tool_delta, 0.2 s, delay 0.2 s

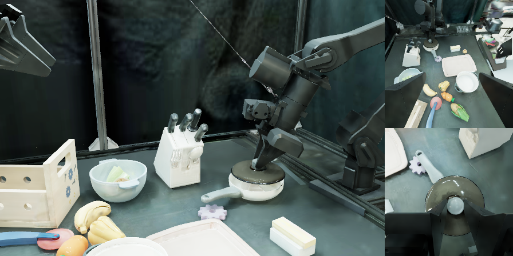R 138 306 734, -44 90 -1, -2 0 100, 21. L -194 71 498, 76 61 21, 26 0 -96, 86. Camera 382, 0 30 95, 100 0 0

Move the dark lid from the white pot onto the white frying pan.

R497501508500500500479 L500500500500500500501
